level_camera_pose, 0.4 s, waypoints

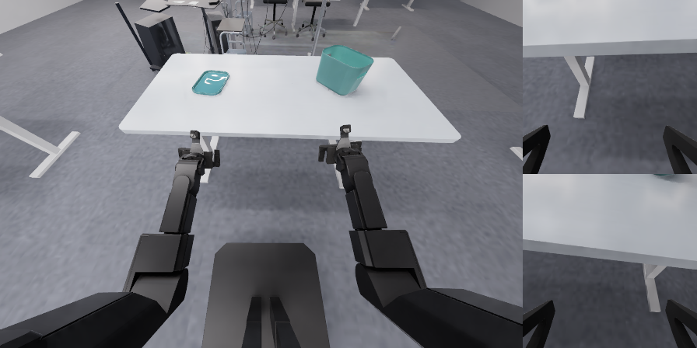R 299 463 398, 10 51 86, 98 -17 -1, 99. L -237 485 385, -8 55 83, 99 12 2, 99. Base. Camera 494, 0 87 50, 100 0 0
R575616349510551586598483499099 L441621346492555583599512502099 B500500500

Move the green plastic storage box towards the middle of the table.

R575613349510551585598483499099 L441618346492555583599512502099
